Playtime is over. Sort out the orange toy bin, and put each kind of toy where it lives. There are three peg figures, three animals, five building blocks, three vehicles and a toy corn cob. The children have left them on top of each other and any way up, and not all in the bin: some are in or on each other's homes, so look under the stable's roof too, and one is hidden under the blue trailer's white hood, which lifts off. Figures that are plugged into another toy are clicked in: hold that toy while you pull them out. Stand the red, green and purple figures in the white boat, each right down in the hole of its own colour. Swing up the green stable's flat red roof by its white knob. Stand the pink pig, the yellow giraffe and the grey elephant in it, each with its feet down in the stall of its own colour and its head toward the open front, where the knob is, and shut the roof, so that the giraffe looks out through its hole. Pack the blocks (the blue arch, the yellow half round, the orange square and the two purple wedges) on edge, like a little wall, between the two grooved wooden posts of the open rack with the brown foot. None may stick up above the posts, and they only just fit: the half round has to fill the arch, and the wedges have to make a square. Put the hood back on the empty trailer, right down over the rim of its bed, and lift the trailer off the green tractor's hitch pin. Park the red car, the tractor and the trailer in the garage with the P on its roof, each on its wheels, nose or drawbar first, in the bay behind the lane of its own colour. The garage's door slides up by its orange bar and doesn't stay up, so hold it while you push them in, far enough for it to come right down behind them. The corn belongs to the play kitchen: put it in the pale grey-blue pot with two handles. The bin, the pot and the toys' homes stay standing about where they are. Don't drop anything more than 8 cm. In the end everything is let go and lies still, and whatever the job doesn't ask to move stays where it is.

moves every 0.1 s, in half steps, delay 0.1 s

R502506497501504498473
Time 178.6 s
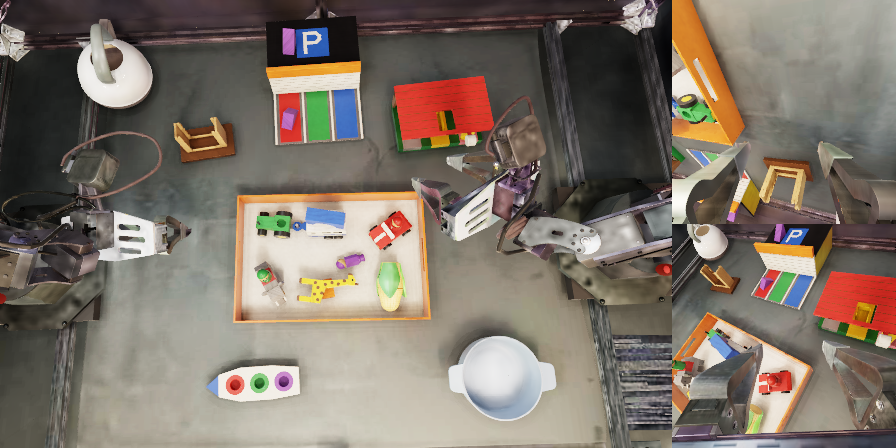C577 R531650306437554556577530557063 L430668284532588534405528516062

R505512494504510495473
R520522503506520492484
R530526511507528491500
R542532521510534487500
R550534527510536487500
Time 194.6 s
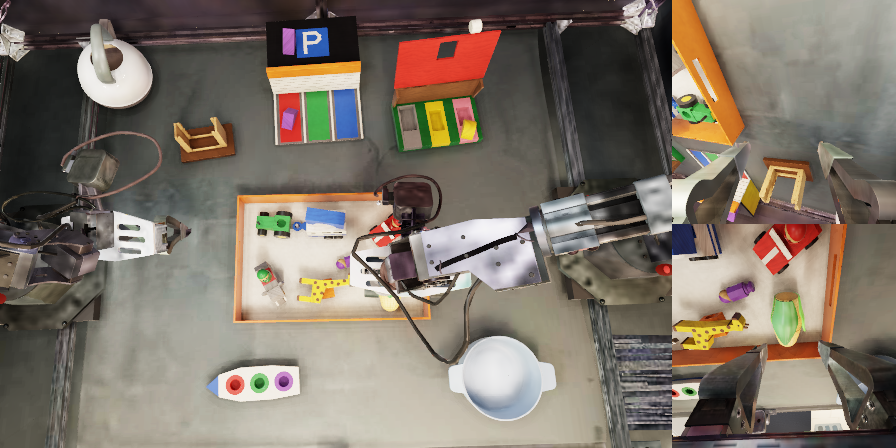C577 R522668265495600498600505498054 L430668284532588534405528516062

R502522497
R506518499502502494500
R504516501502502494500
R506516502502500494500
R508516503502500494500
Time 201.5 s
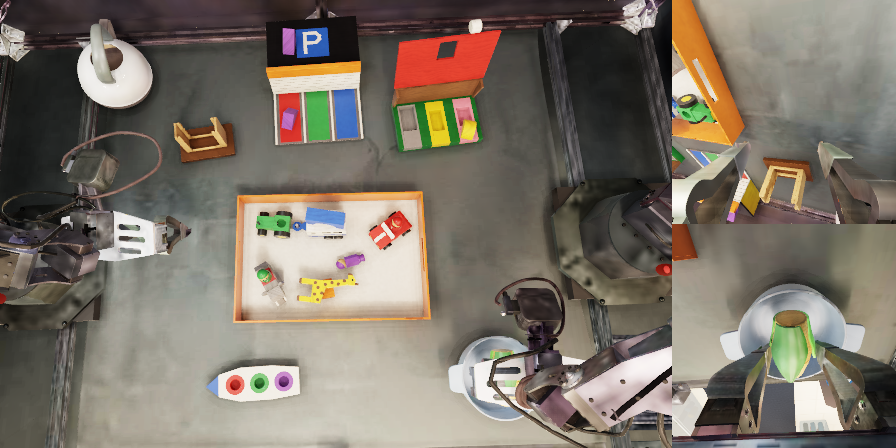C577 R561673232497600498600503501045 L430668284532588534405528516062

R511526493
R508522493
R508520493
R506520492
R506522492
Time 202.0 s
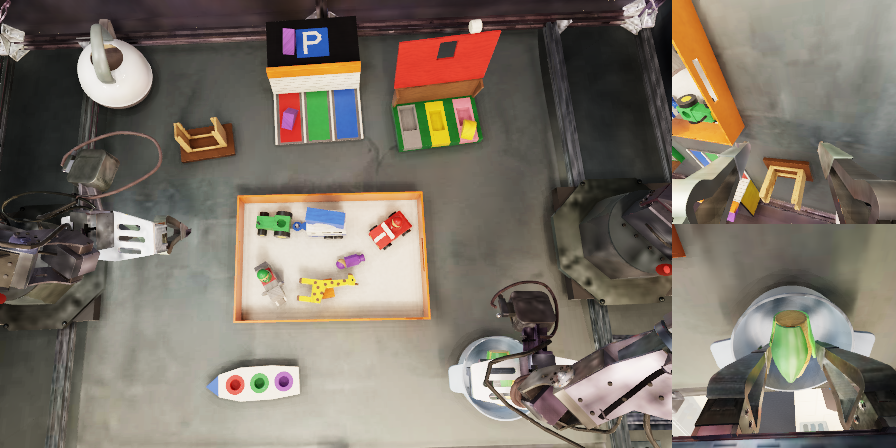C577 R561678232496600498600504501045 L430668284532588534405528516062

R505516494
R505510494
R507506495
R507504495
R507504495
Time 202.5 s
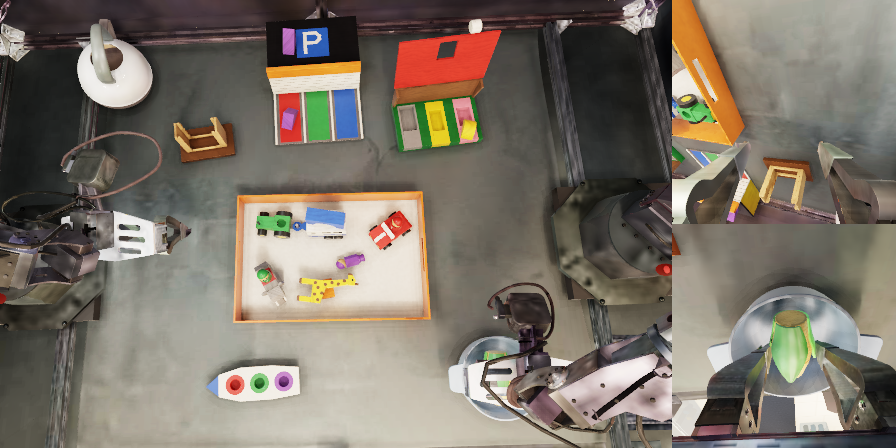C577 R561679232497600498600503501045 L430668284532588534405528516062

R507504495
R504502495
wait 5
R498500499
R499504502
R499508504
R498510506
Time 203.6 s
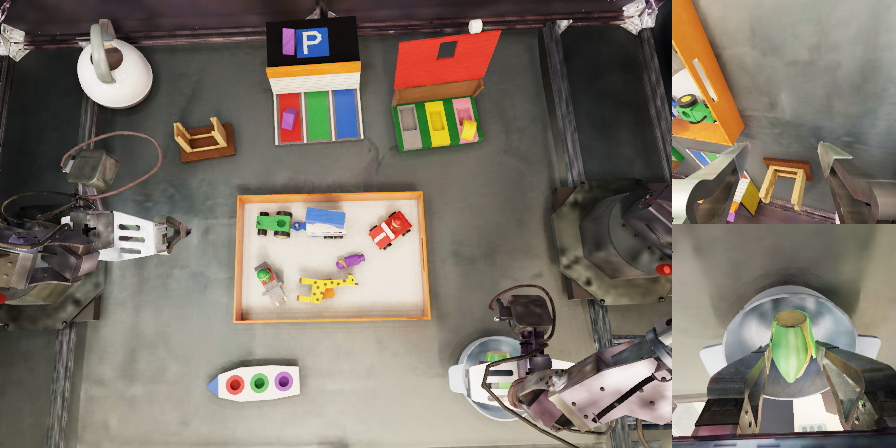C577 R561680231497600499600503501045 L430668284532588534405528516062

R498512506
R498512506
R499510507
R499506507
R499504507
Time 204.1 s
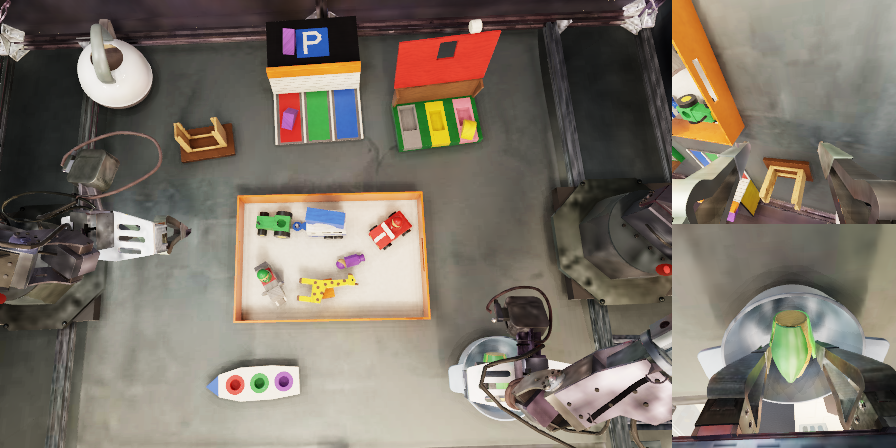C577 R561682231497600499600503501045 L430668284532588534405528516062

R499504507
R499504507500498500515
R499504507500498500515
R501502506500500500511
hold
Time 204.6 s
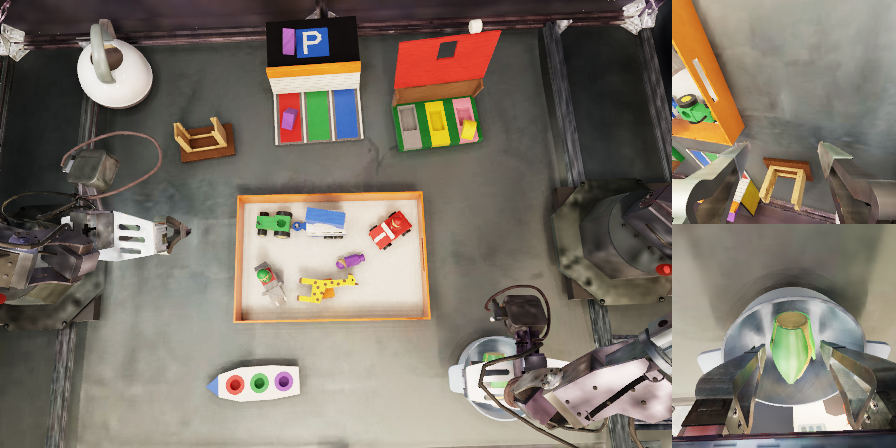C577 R561682231497600498600503502058 L430668284532588534405528516062

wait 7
R498492499
R495488496
R495468496
R494448498502500501500
R491428518504502501500
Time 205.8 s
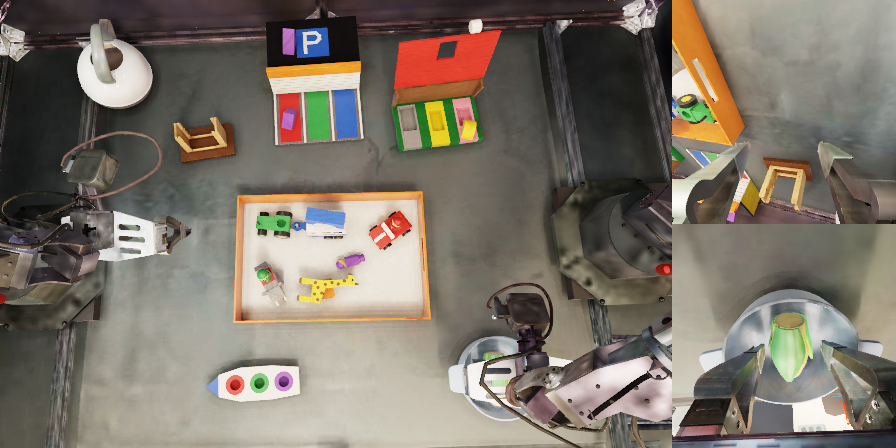C577 R561680232498600499600502502058 L430668284532588534405528516062

R490420538507504501500
R487432558509506502480
R486448568510506500480
R488460572512504502488
R492470578513504500500
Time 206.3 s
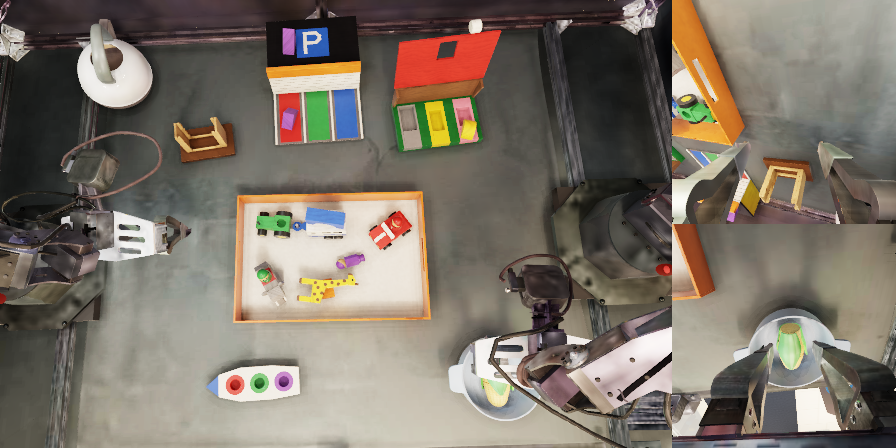C577 R560666243498600505600502498040 L430668284532588534405528516062

R494478582513506500500
R494482585514506498500
R495488557510504500500
R495492557511504499500
R495492567511504499500
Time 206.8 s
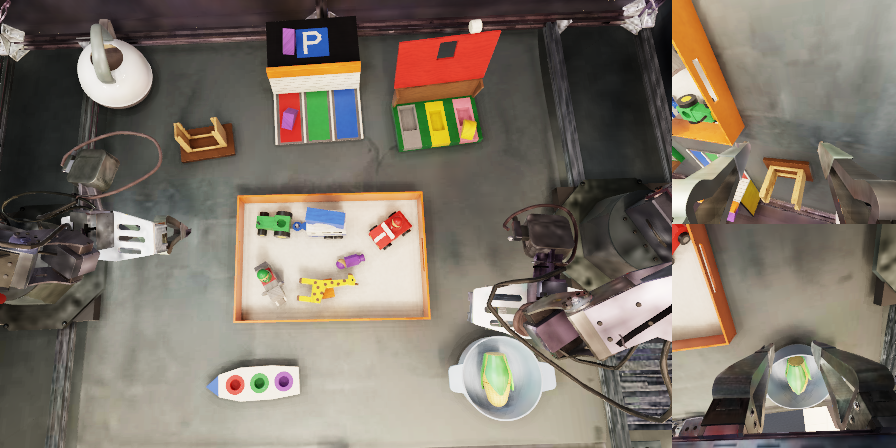C577 R559662258499599513600502494039 L430668284532588534405528516062

R492490583514506498500
R494492559511504499500
R495496560511504499500
R496496569511502499500
R497496584514506498500
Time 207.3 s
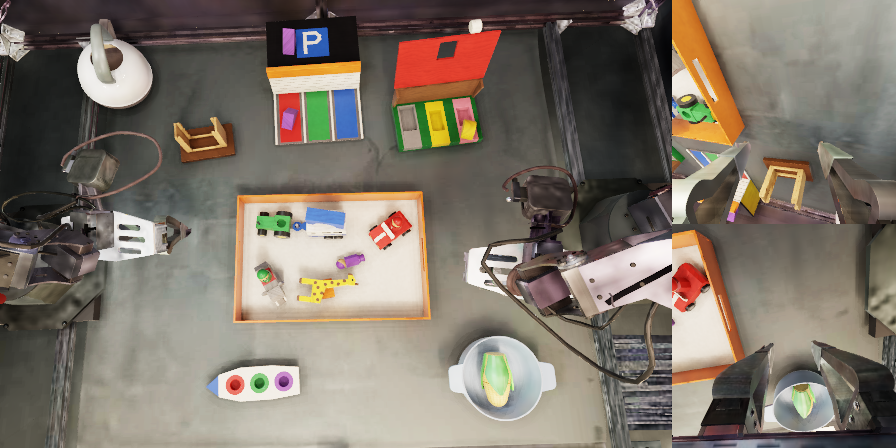C577 R558660272500598521600502491039 L430668284532588534405528516062

R497498562511504499500
R498500560511504499500
R498502570512504497500
R498504586514506498500
R498502560511504499500
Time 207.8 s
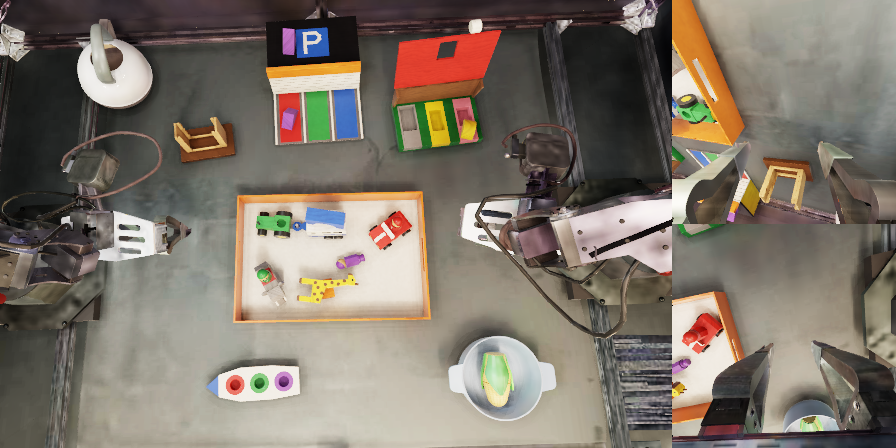C577 R558660287502596528599502487039 L430668284532588534405528516062

R497504559511504499500
R496508569514504498500
R497510584514506498500
R500510558510504497500
R497514559511502496500
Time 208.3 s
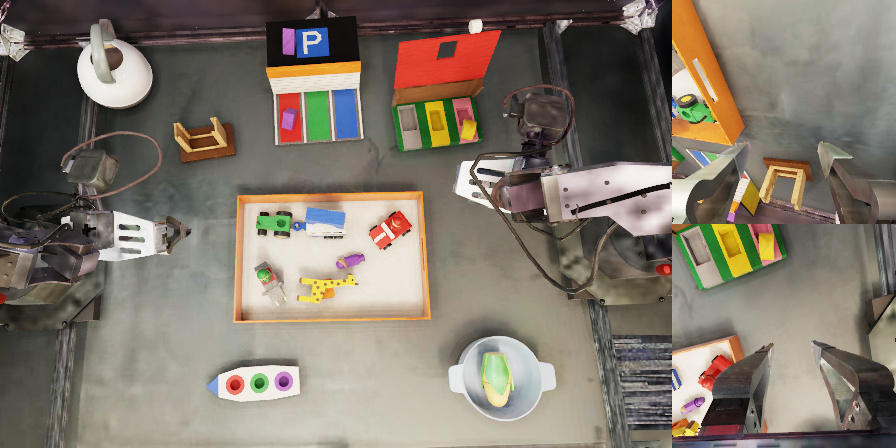C577 R557661302503593536598504482039 L430668284532588534405528516062

R495518567514502496500
R494520582514504496500
R497516559511504496500
R497520552508502496500
R494522546508502496500
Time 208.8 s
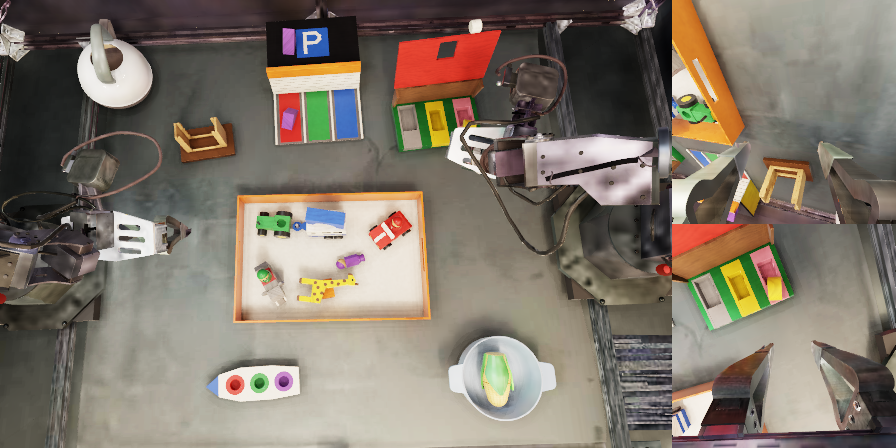C577 R557664315505590542598504479039 L430668284532588534405528516062

R497524549508502496500
R498522542508502496500
R497518533507502498500
R500514523
R498512519
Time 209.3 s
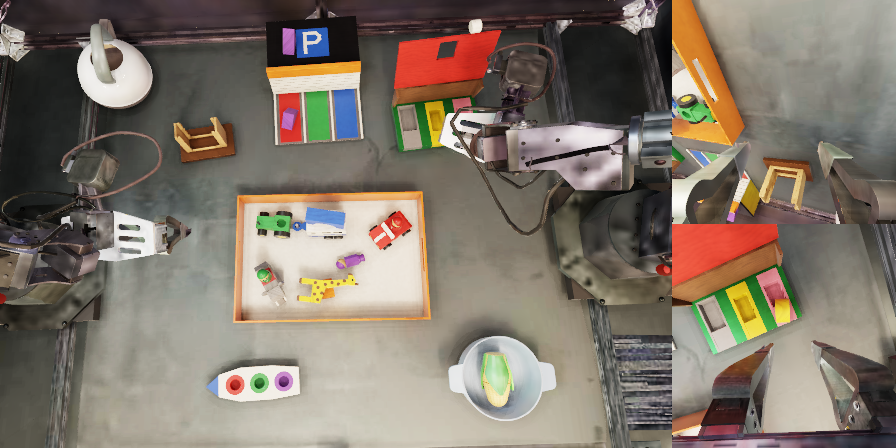C577 R556667323507588546598504478039 L430668284532588534405528516062

R499514517504502498500
R498514519
R496512518
R499514517
R498512516504500498500
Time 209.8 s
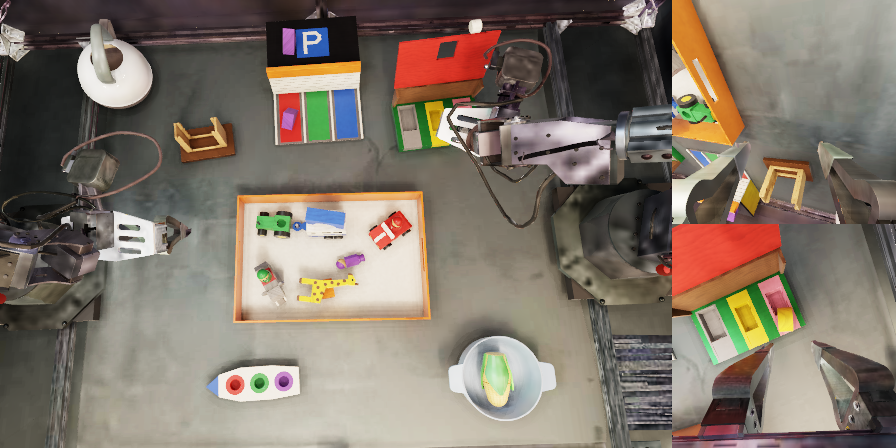C577 R556669326507588547597504478039 L430668284532588534405528516062

R497508510
R497506508
R499504504
R500504503
R498502503
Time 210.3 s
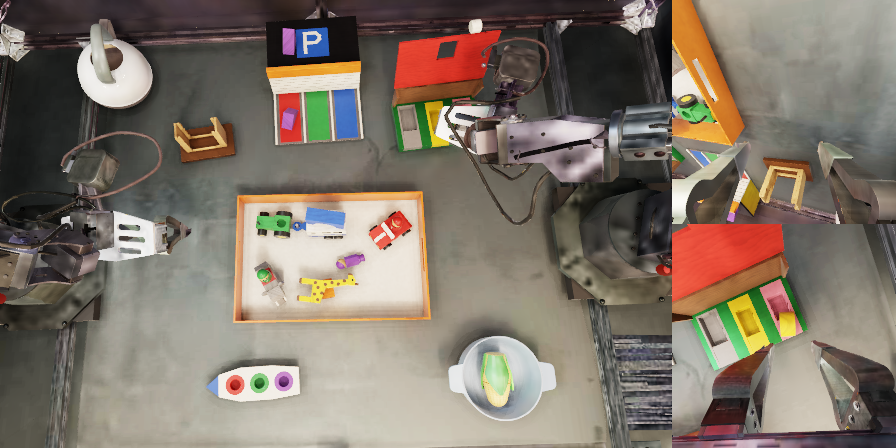C577 R556670328508587548597504478039 L430668284532588534405528516062

R498502503
hold
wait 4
R500504503
R505512507500498500500
R506524515
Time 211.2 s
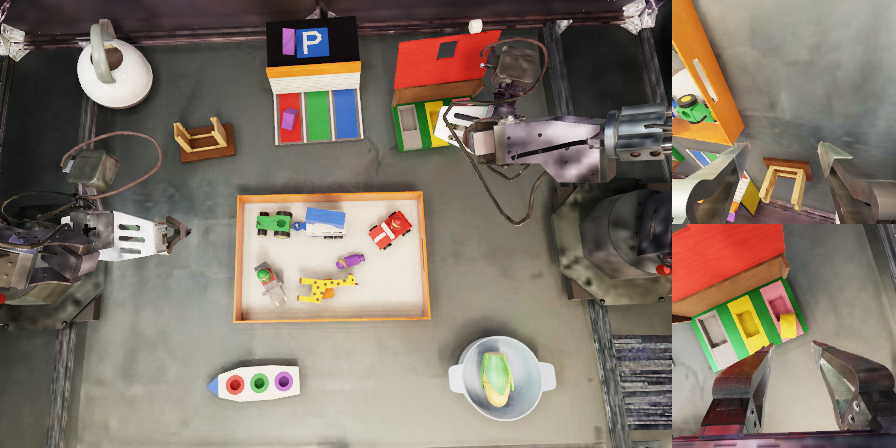C577 R555671328508587549597504478039 L430668284532588534405528516062

R509532520500498500500
R511532519
R510528513
R511524509
R512522507
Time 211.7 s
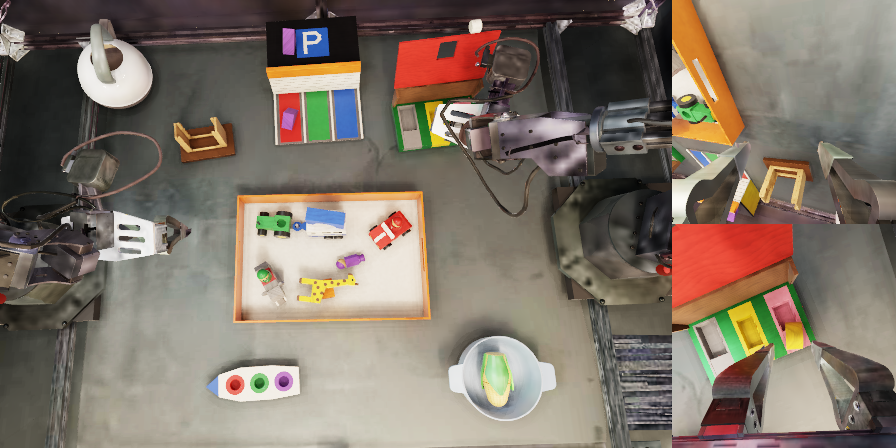C577 R555676332506587549598505479039 L430668284532588534405528516062

R512520507
R511516506
R508516506
R508516506
R508514506
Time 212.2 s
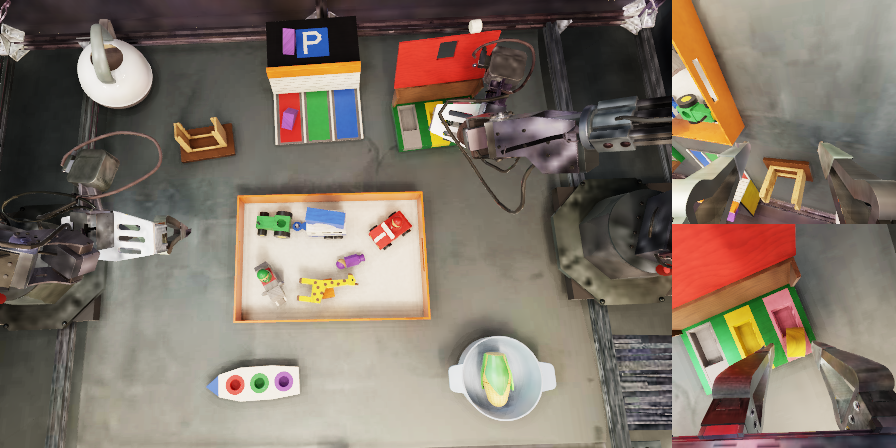C577 R555679334506587549598505480039 L430668284532588534405528516062

R508508503
R507504501
R507504498
R507504498
R507502498
R506502499
R506502499498500499471
R506502499498500499471
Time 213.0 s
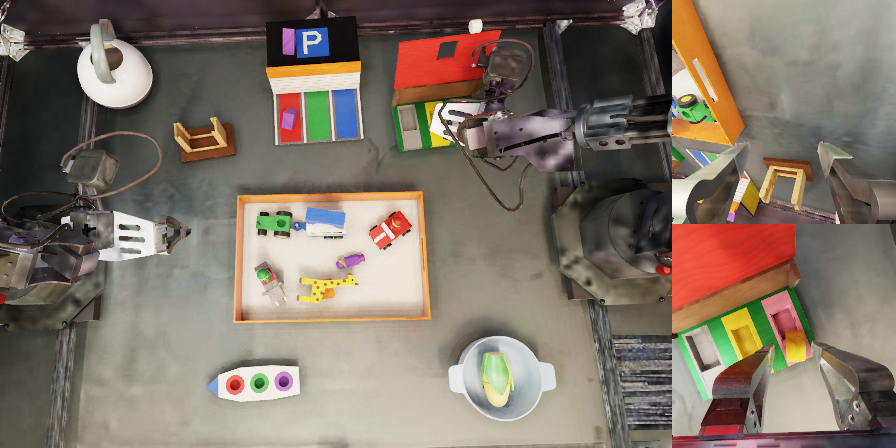C577 R556680335506587549598505479033 L430668284532588534405528516062

R501502498498498499483
R501500498498498499491
R501500498500500500491
R501500498500500500492
hold
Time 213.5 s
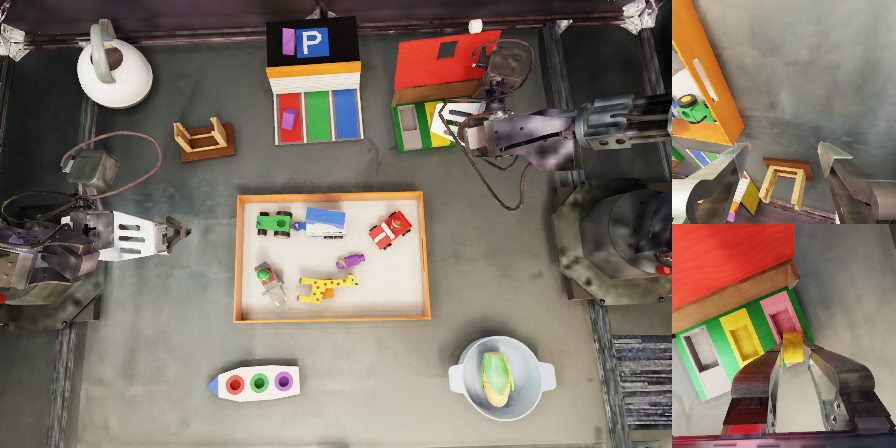C577 R556680335506587549598504480019 L430668284532588534405528516062

hold
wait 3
R499494502
R498490503
R483482499
R465472495502496501490
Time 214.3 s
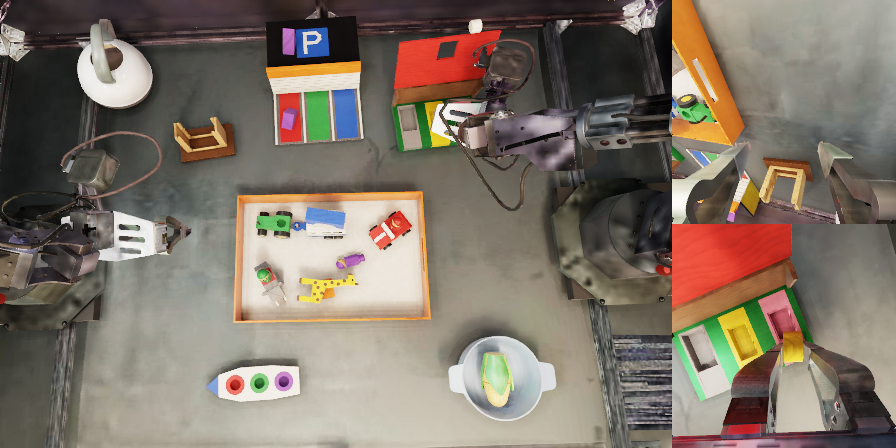C577 R556680334507587548598503479019 L430668284532588534405528516062

R435472489502492501490
R417476482502490501490
R415484481500490503490
R414490480502490501490
R412494479502490501490
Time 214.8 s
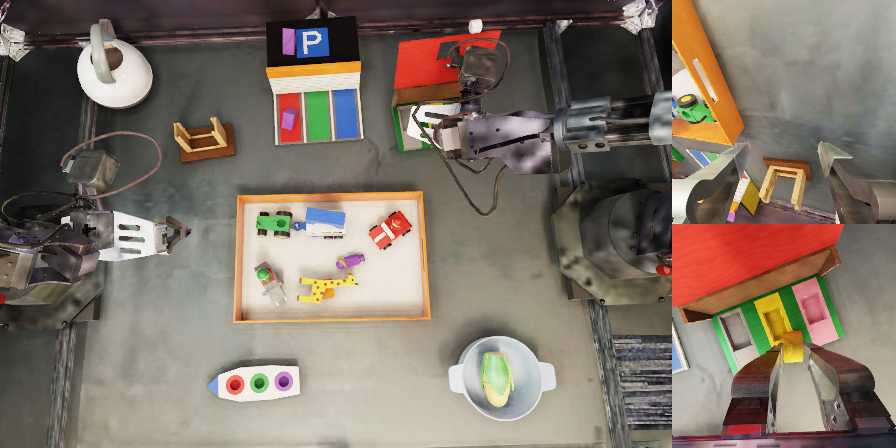C577 R545676332506587549598503483019 L430668284532588534405528516062

R407494475502488501490
R407496475502488501490
R407498475500488500490
R407498475502490501490
R406500476500490503490
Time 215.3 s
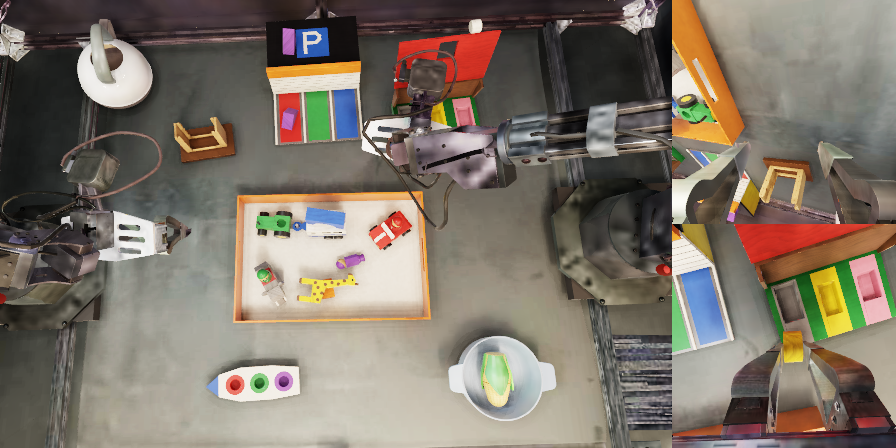C577 R527677327503587549599503489019 L430668284532588534405528516062

R406502476500490503490
R406502476500488503490
R406502476502488501490
R405504475500490503490
R405504475500490503490
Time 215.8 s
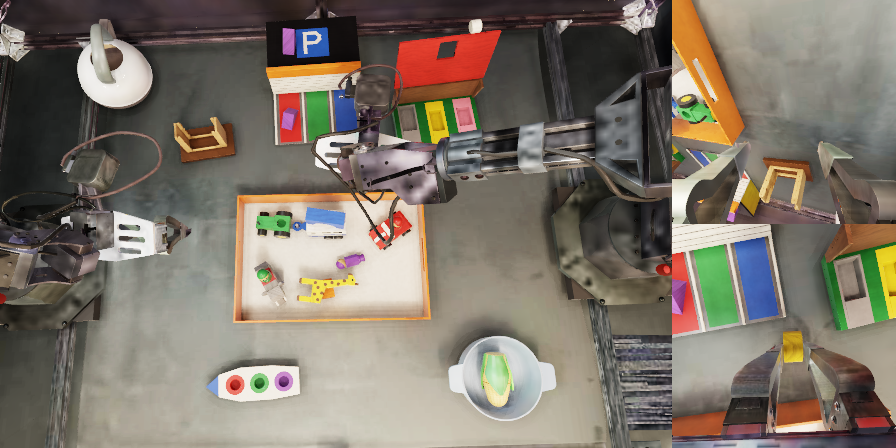C577 R509679323500588548600502495019 L430668284532588534405528516062

R432500482502492504490
R432500482502492504490
R428500481502492504490
R425502481502490504490
R434498480502492504490
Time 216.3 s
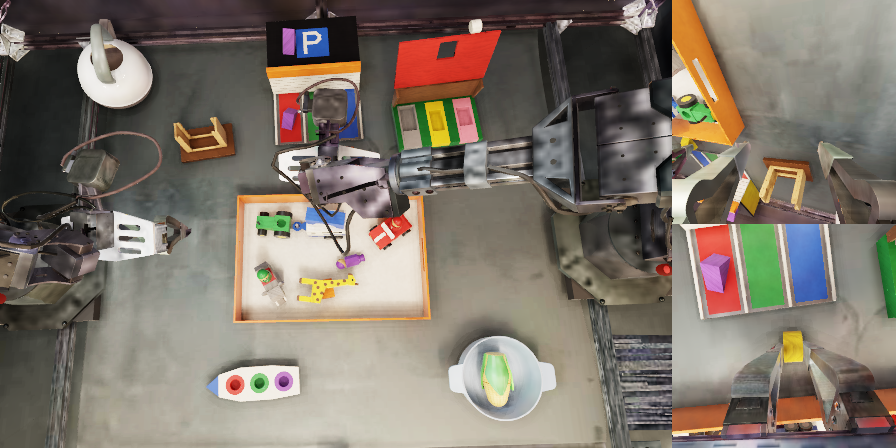C577 R495682320498588548600502500019 L430668284532588534405528516062

R444498484500494503490
R452496487500494503490
R459496490502494504490
R463494489502494504490
R467496487502494504490
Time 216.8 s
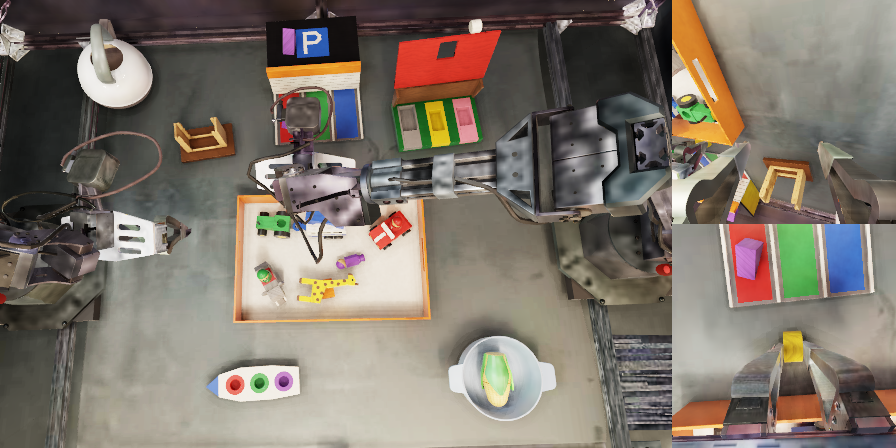C577 R487684318497587548600502503019 L430668284532588534405528516062

R471498485500494503490
R476502486
R480506487
R480506487
R482508488
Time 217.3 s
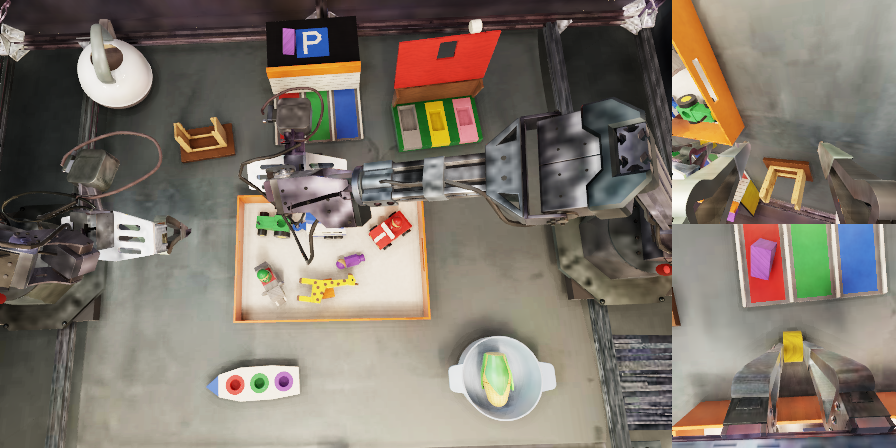C577 R484684318496587549600502503019 L430668284532588534405528516062

R484508488
R487506487
R490506487
R491508485
R491508485499496502515
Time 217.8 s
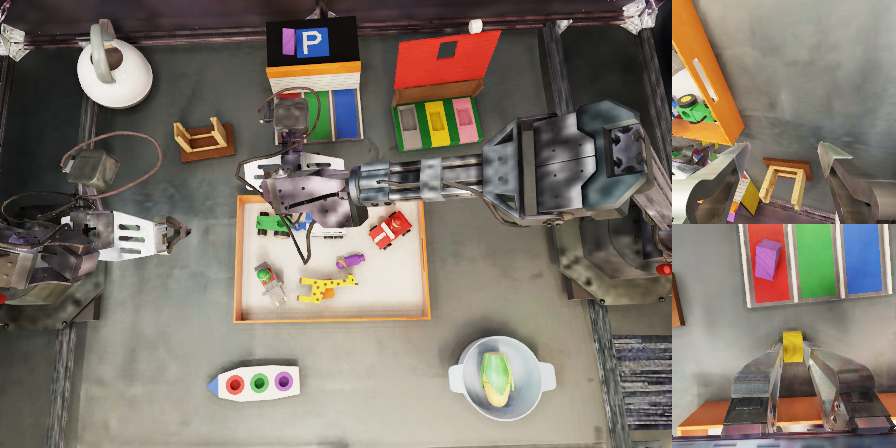C577 R483684319496587549600503504019 L430668284532588534405528516062

R491508485499496502515
R492504488499496502511
R492496494
R492496494
R492494494
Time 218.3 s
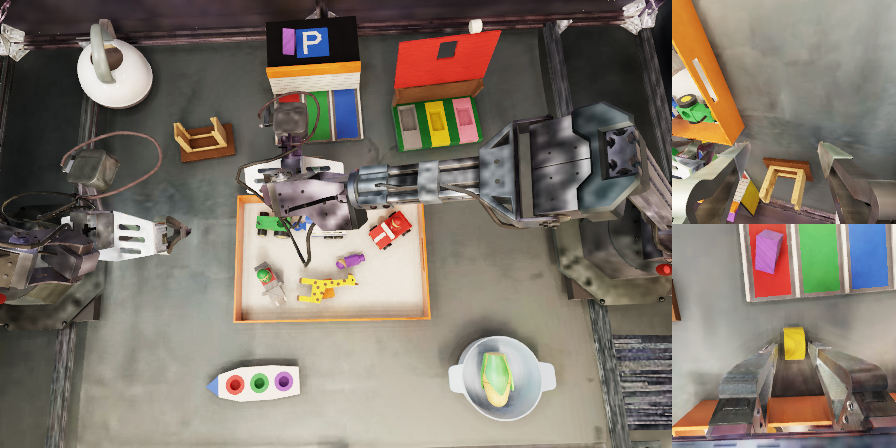C577 R483686317496587549600503505032 L430668284532588534405528516062

R494496495
R494494495
R495494496
R497494498
R497494500
R499496504
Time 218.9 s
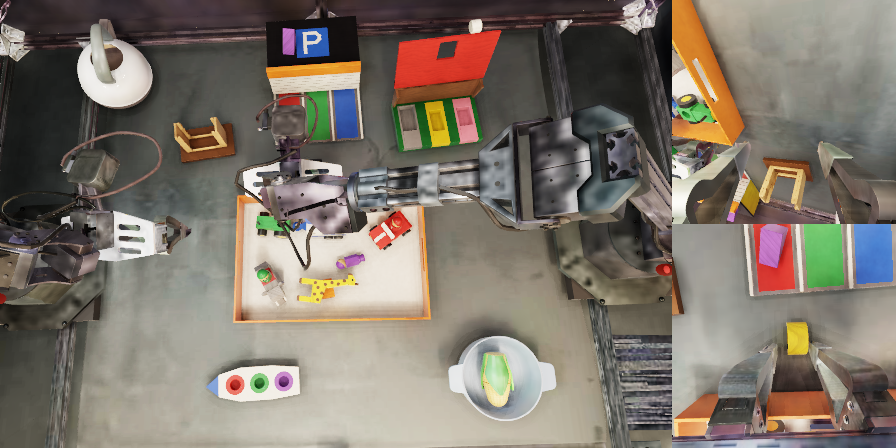C577 R482686316494588548600503506033 L430668284532588534405528516062

R501496506
R499496507
R499496507
R501498506
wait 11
R498494496
R495490493
R496480489502502501500
R497472482
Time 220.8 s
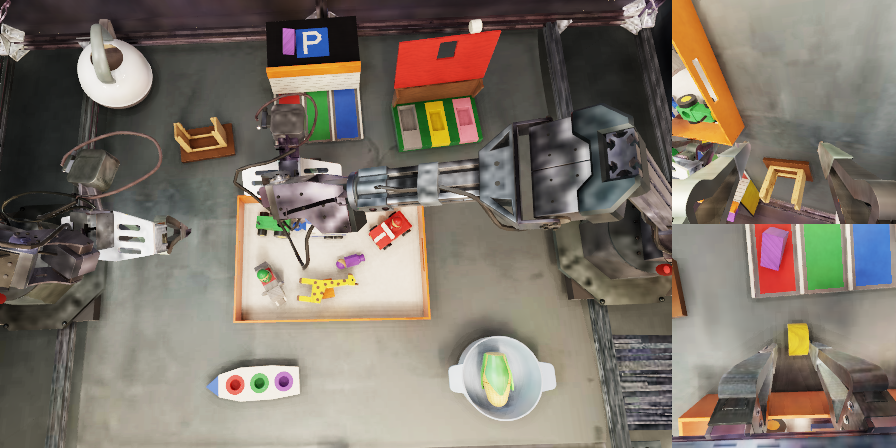C577 R482685317495587548600503505033 L430668284532588534405528516062

R496466479
R494466475502500504500
R492460475503500505500
R492456475505502507500
R492452475505502507500
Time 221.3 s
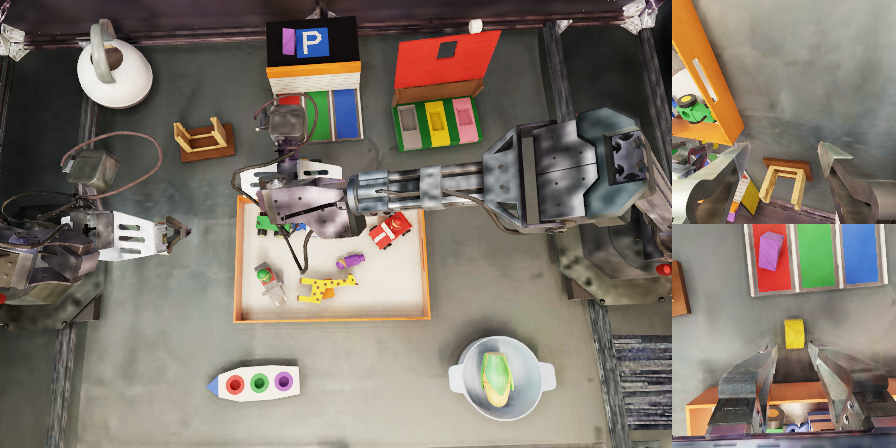C577 R482681315496586550600502504033 L430668284532588534405528516062

R492450475504502508500
R492452475504502508500
R492452475505504507500
R493458477505502507500
R493458477505502507500
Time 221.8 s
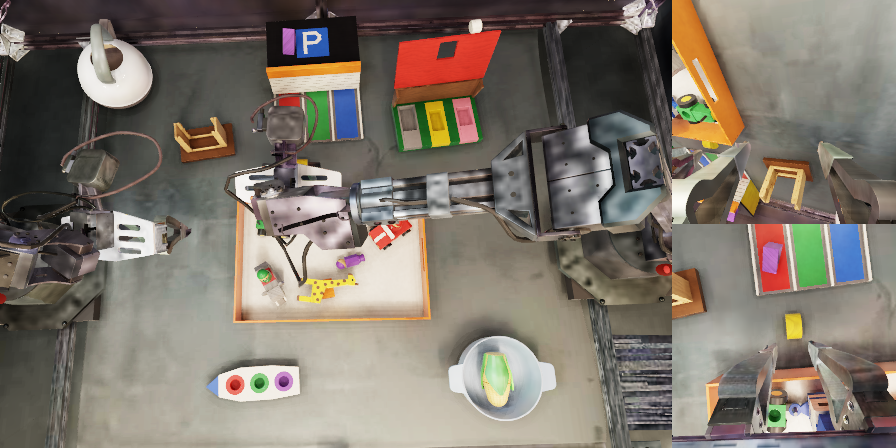C577 R482675312496585553600504501033 L430668284532588534405528516062

R492456475507502508500
R492452475507504508500
R493452474507504508500
R493452474507504508500
R494452475507504508500
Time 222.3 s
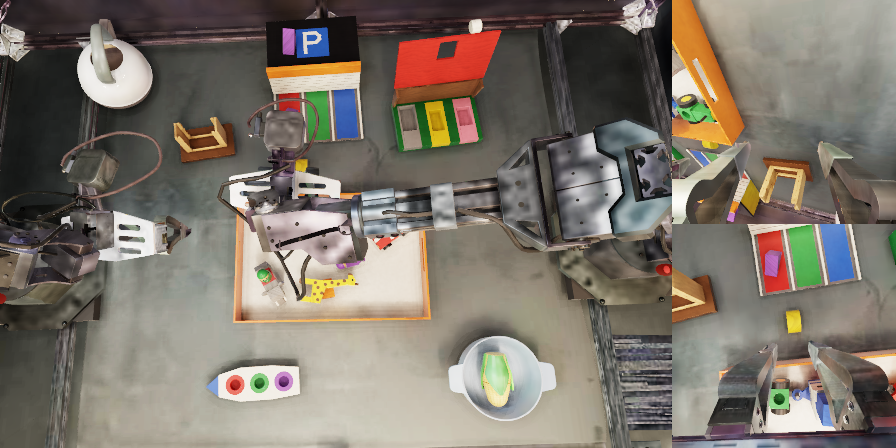C577 R482669309496582557600507498033 L430668284532588534405528516062

R494454472507504508500
R495460478504502508500
R494462475507502508500
R494460472508504509500
R492458468508506509500
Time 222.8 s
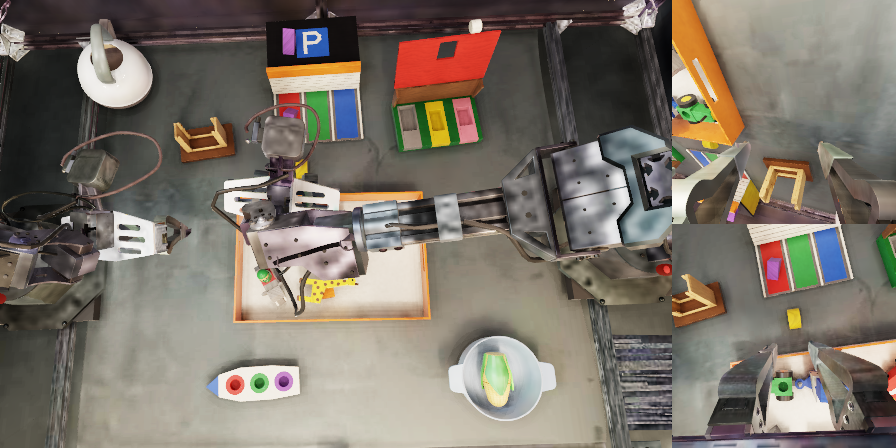C577 R481663305496579561599510494033 L430668284532588534405528516062

R493460464508506509500
R495464465509506507500
R496468469511506506500
R497480475508502503500
R497494472509504505500 L502500501
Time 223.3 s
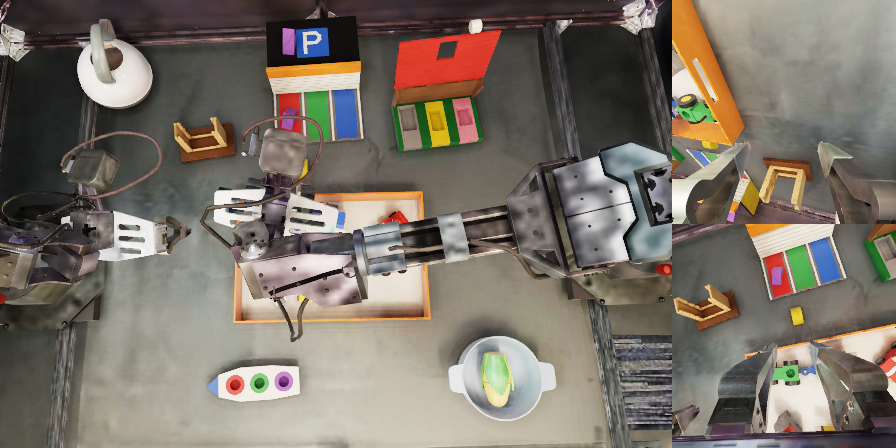C577 R480655300495575566598516490033 L430668284532588534405528516062

R497502465511508506500 L503500502
R498506458513510506500 L506500505
R498506455515508507500 L506498505499500502500
R497506462512506504500 L508496506
R499514466512506504500 L514496511497498500475
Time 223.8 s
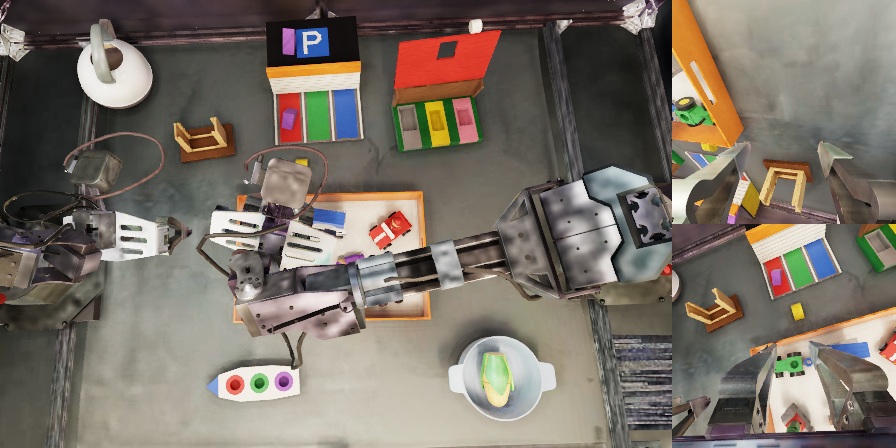C577 R480654294496569572596522485033 L430668284531589534405527517062

R501520470512506504500 L523498516494498501475
R502526468512506504500 L526498518493496502487
R502528466512506504500 L529496518494494501500
R502528466512508504500 L530496516494496501500
R502524468510506503500 L526496516
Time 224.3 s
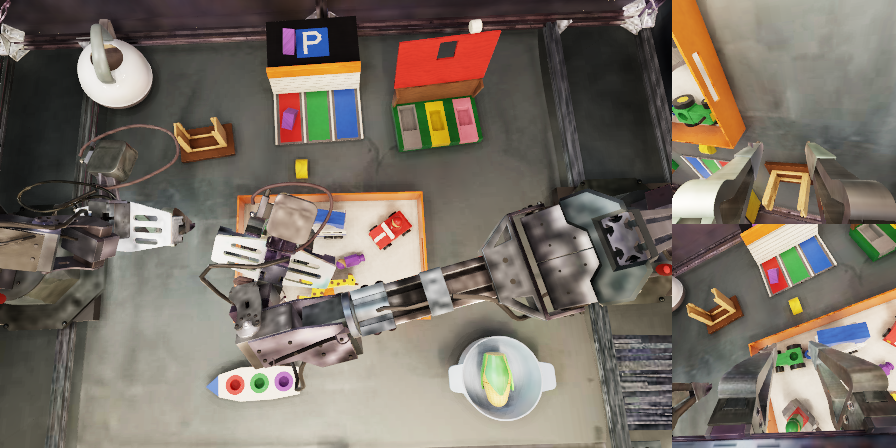C577 R480657289497563578594528481033 L434669286528591531404524515038

R503520474509504502500 L529496518494496501500
R500518477506502502500 L531496519493496502500
R499520482507502501500 L535496520492496501500
R499518482507502501500 L537494521493496499500
R501518480506502502500 L537494521493496499500
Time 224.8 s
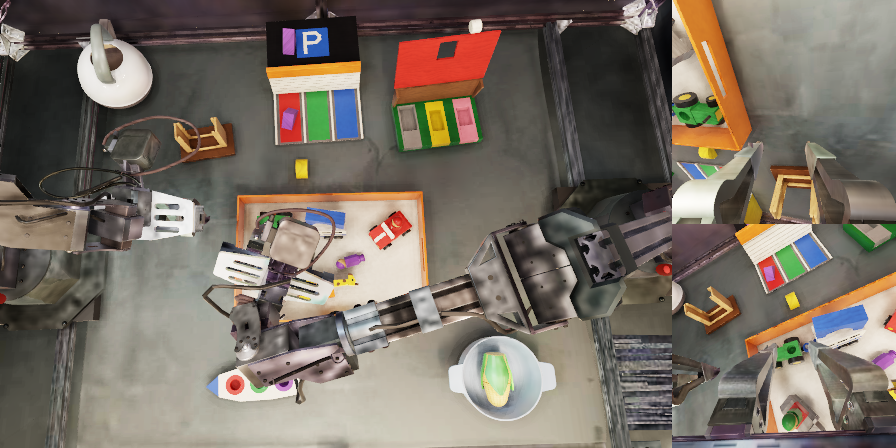C577 R480661286499559581593531478033 L439670289524593527403521513038

R502518478 L537494521494496501500
R501518480504502501500 L535494523494496501500
R501516483 L528494517494496501500
R501512486 L528492520494496501500
R502508488 L529492521494496501500
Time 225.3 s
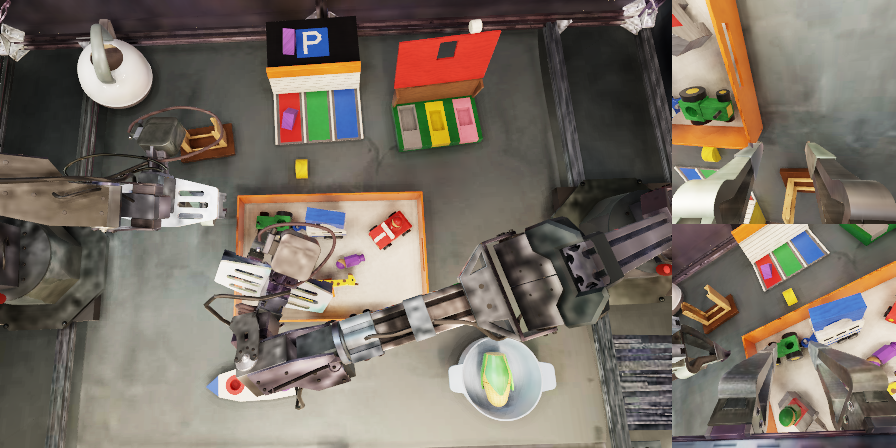C577 R480663284500557582592533477033 L445671293521595523402518511038

R500506490 L534492525494496501500
R500508490 L534494525494496501500
R500506490 L536492526493496499500
R500506490 L534492525493496499500
R499504494503500500500 L536492526494494501500
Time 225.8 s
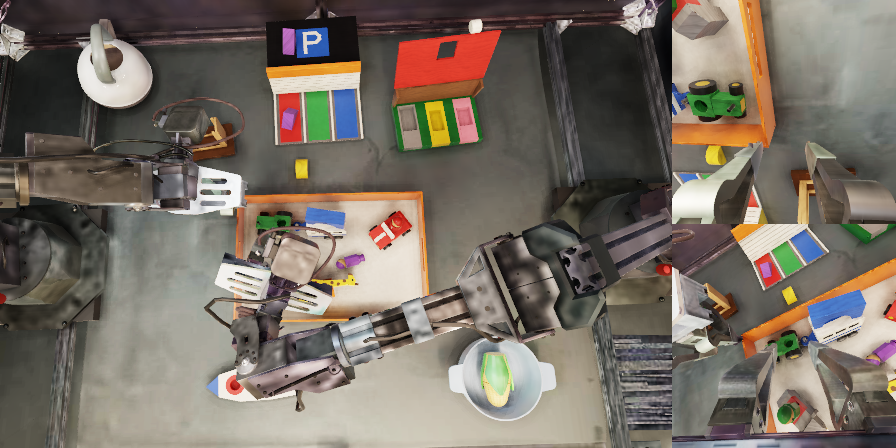C577 R480664283500557582592533477033 L451671296517597519402515510038

L529490521496496499500
L528490522496496499500
R500498500 L531490525496496499500
L534490525496496499500
R500502500 L536490526496496499500
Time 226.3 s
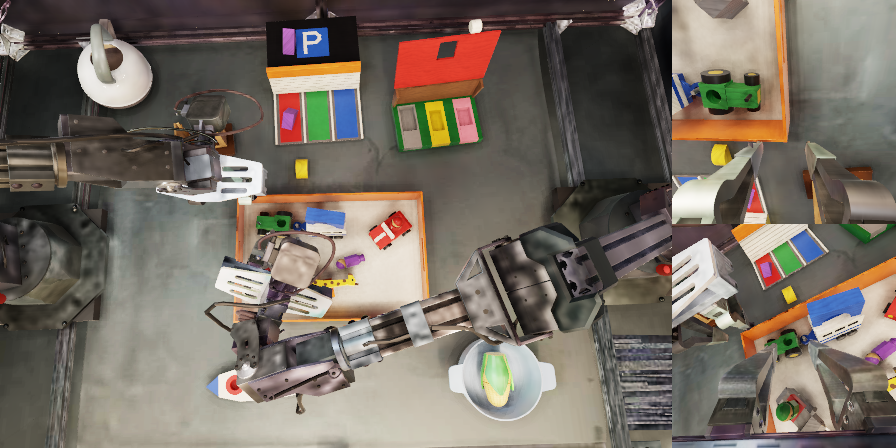C577 R480664283500556583592533478033 L457672299513598515401512508038

L536490526494496498500
R498500499 L534488527493496499500
L534488527494496501500
L528488525496496499500
L531486522497496498500
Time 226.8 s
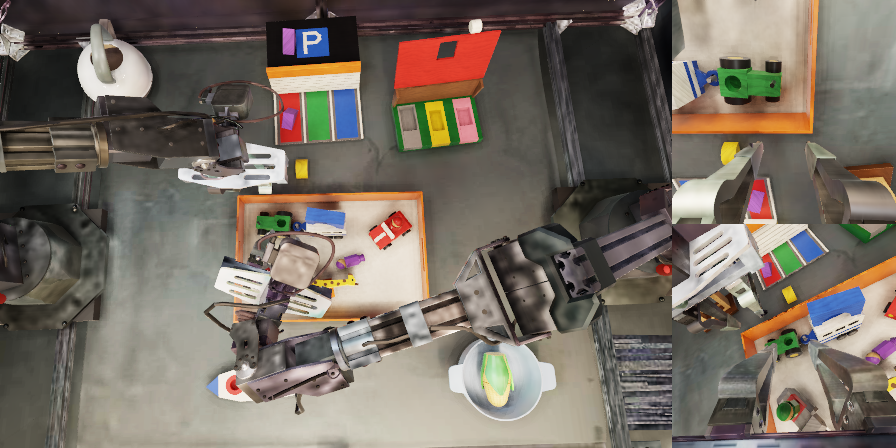C577 R479664283500556583592533477033 L463673303509599510401508506038

L531486525496496499500
L534486527496496499500
L533486529496496499500
L534486527496496499500
L533484526495496496500
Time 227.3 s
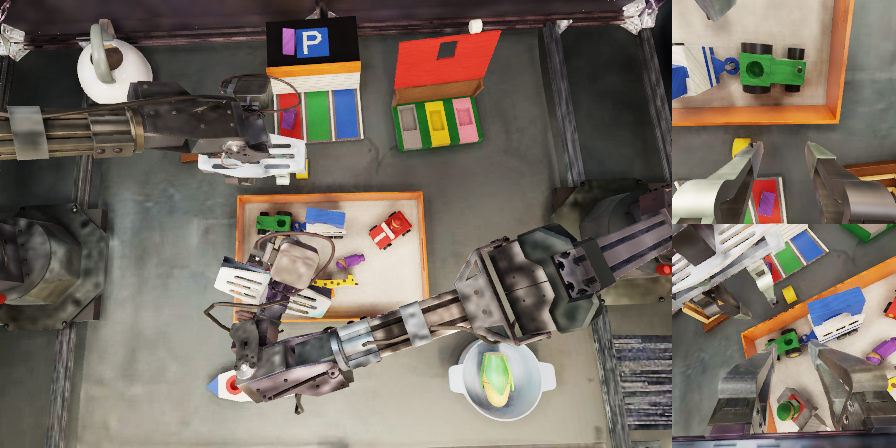C577 R479664283500556583592533477033 L468674306505600506400505505038

L531484525495496496500
L527482524497496498500
L524482521
L522480520498496496500
L522480520
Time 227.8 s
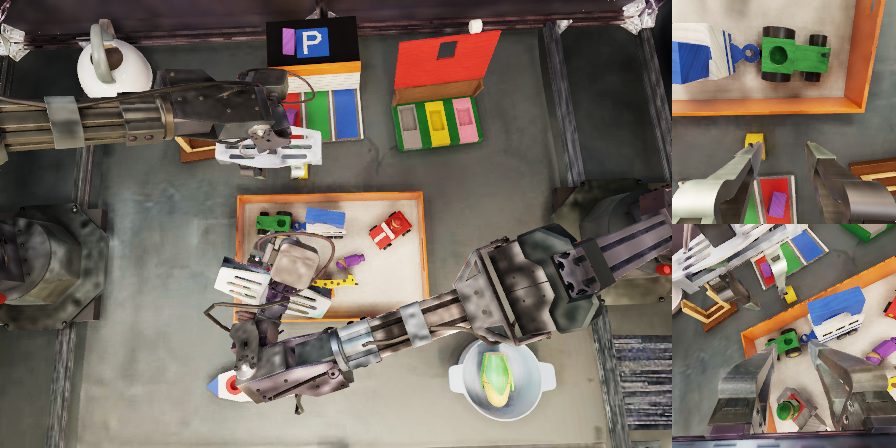C577 R479664283500556583592533478033 L473675309502600503400502504038

L521480522498496496500
L521480519
L519480518498498496500
L518480517
L516478518
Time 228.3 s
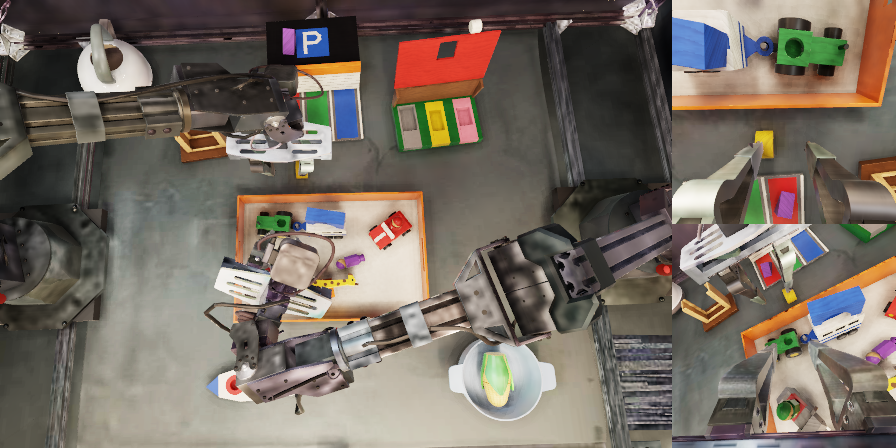C577 R479664283500556583592533478033 L476676310501600501400501503038

L518478519499496494500
L516478518499496494500
L515478517
L516476518
L518478517499498494500
